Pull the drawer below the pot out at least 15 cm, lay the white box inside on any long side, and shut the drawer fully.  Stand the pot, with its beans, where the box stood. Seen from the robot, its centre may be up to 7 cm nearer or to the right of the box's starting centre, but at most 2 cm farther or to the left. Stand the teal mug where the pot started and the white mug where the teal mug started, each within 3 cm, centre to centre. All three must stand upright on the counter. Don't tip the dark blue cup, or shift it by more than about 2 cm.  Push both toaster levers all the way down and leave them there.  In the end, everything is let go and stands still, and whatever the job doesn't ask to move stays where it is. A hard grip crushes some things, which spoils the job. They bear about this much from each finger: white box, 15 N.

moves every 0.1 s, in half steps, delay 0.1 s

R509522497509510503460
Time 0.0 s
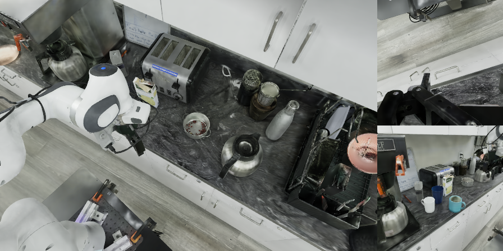C564 R450707329505597478442521579088e385603247

R520544492516518508460
R534578486529532514460
R546602477539544517460
R551616473544550521461
R554622470546550520470
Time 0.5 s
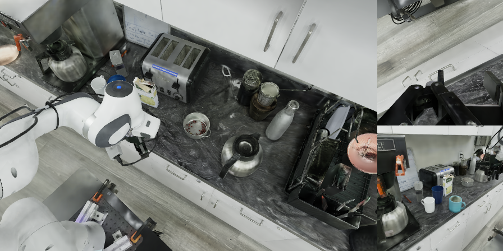C564 R455719328495600494457503590046e389603248

R554622472548550520480
R554620472548550520489
R556620472546550520500
R558622473544550519500
R559624475543548517500
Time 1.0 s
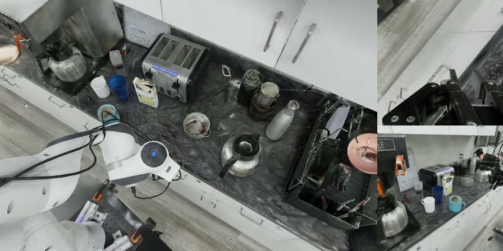C564 R464741323484594531491468594026e401603255

R563626477541548516500
R569630477541550516500e636546628
R578632480541550516500e653566629
R580624482539544515500
R580616482536540512500
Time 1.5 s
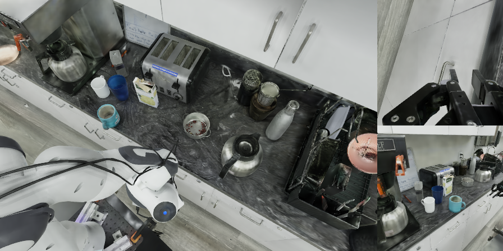C564 R471761319487579560526444579026e421609270

R568590487528530510500
R554568491521522505500
R537540498512512502500
R527518503508508501500
R519502506505504497500
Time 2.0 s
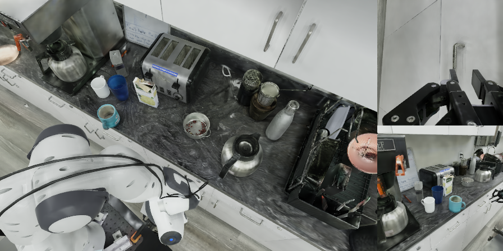C564 R479775316492571570539438568026e438619280

R515494505505504497500
R511492504
R509494503
R508494501
R506496500
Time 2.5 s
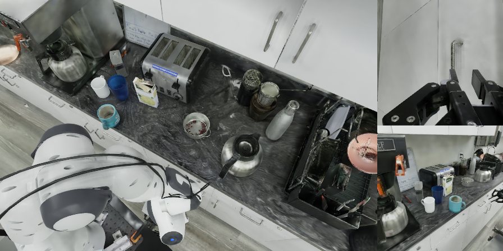C564 R480774317493570571540437566026e439620281

R503498499
hold
hold
hold
hold
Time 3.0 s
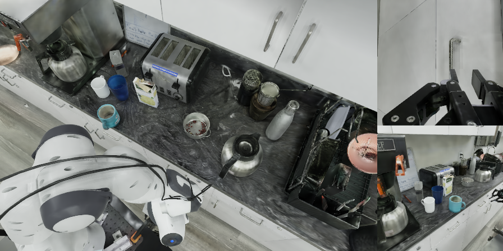C564 R481774316494569572540436565026e440620281

R499522516
R500546532
R499570546
R499590552497496501500
R501582542497494501500
R501574536496496501500
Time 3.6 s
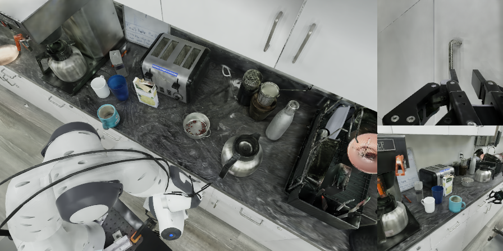C564 R480782324495568573540435564026e443625286

R502564530
R502554532
R499548534
R497536527497496501488
R497526516497496501488
